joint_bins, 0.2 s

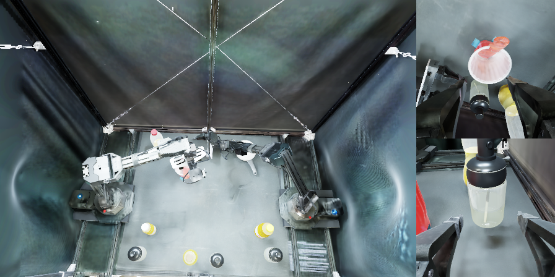R joints -43 45 3 -54 -53 33, 312 82 62, 3 99 -15, 100 -3 -1, 67. L joints 20 11 -12 1 92 82, 145 87 228, 1 1 -100, -44 90 1, 52. Camera -221 8 1250, 44 -1 -90, 3 -100 2

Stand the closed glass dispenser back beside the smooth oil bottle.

128 128 128 128 128 128 255 128 128 128 128 128 128 203
